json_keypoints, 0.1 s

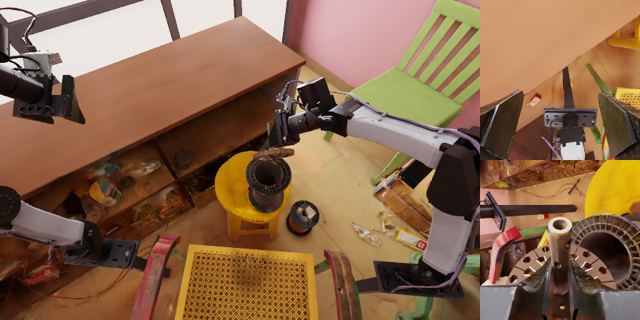R 330 -34 313, 12 80 -59, 42 -58 -69, 14. L 274 508 464, 46 -1 -89, 2 -100 2, 87. Camera -92 -2 883, 53 8 -84, 8 -100 -4
{"right": {"points": [315.6, -129.2, 384.4, 323.2, -23.8, 325.2, 337.6, -43.5, 301.6]}, "left": {"points": [219.9, 509.0, 570.5, 275.3, 454.2, 464.7, 273.6, 561.2, 462.5]}}

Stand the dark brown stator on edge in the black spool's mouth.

{"right": {"points": [319.6, -116.8, 365.1, 325.7, -24.1, 288.6, 329.0, -38.0, 274.6]}, "left": {"points": [219.7, 509.0, 570.6, 275.2, 454.1, 464.9, 273.6, 561.1, 462.7]}}
